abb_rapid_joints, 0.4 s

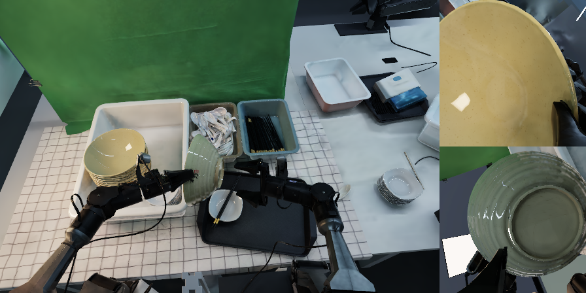R joints -8 60 -37 85 69 6, 233 -117 297, 43 88 -20, -38 -2 -93, 99. L joints -21 63 -50 -90 46 50, 230 28 361, 36 -93 -11, -60 -32 74, 5. Camera -129 -47 990, 57 -2 -82, -7 -100 -3
T_ROB_R: MoveAbsJ [-8.4,59.7,-36.8,85.1,69.1,6.0], vmax, fine, tool0;
T_ROB_R: g_MoveTo 99.1;
T_ROB_L: MoveAbsJ [-21.5,63.1,-50.1,-90.0,46.4,49.6], vmax, fine, tool0;
T_ROB_L: g_MoveTo 4.6;

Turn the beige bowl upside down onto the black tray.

T_ROB_R: MoveAbsJ [-7.7,58.8,-36.5,86.7,70.5,6.3], vmax, fine, tool0;
T_ROB_R: g_MoveTo 99.8;
T_ROB_L: MoveAbsJ [-20.9,60.9,-49.8,-91.9,49.7,49.2], vmax, fine, tool0;
T_ROB_L: g_MoveTo 0.0;
